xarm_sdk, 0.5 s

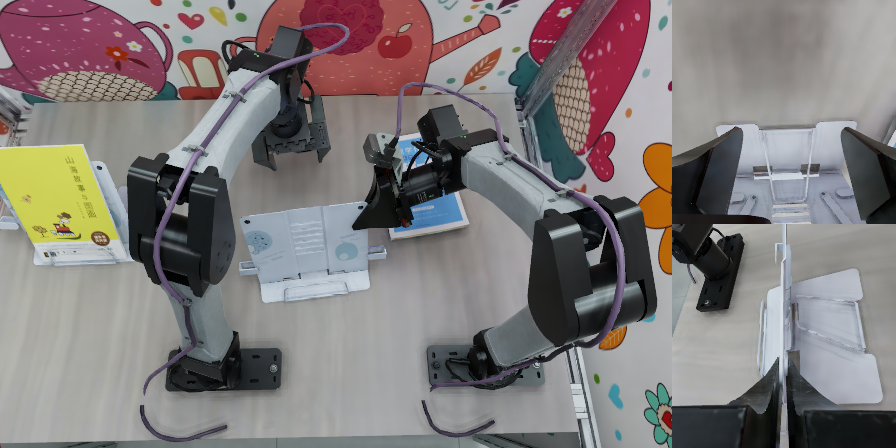R 230 -9 138, -22 94 -27, 92 11 -37, 3. L 371 102 105, 19 -4 -98, 14 -99 7, 82. Camera -23 28 810, 35 0 -94, -2 -100 -1
right.set_servo_cartesian([230.2, -9.5, 138.4, -126.3, -63.0, 46.3])
right.set_gripper_position(27)
left.set_servo_cartesian([371.0, 102.0, 105.0, 176.1, -10.7, 8.7])
left.set_gripper_position(799)

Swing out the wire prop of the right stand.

right.set_servo_cartesian([238.2, -7.0, 134.8, -120.5, -60.1, 42.2])
right.set_gripper_position(0)
left.set_gripper_position(801)
